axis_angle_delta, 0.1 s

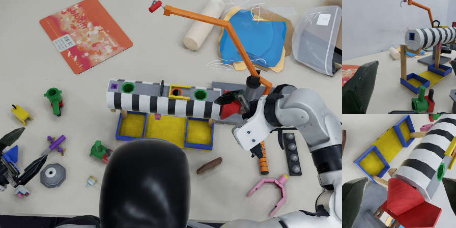R 284 -139 217, 26 68 -69, 50 52 70, 80. L 222 275 192, 70 -68 21, -70 -72 0, 81. Camera -101 -28 893, 50 1 -87, 3 -100 0

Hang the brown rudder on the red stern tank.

right position: -0.8 0.4 -1.7; rotation: -0.58 -0.68 0.46 12.0; gripper: 8.1
left position: 0.0 0.0 0.0; gripper: 8.2
